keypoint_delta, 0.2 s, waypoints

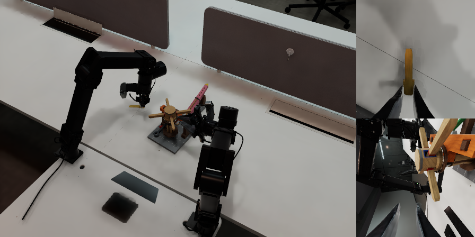R 17 929 830, -85 18 49, 15 98 -9, 24. L -155 1084 1063, -17 99 -1, -1 1 100, 15. Camera 1125, 0 74 67, 100 0 0

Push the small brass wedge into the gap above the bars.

R500500500499496500501505499 L499497500502500485502500515
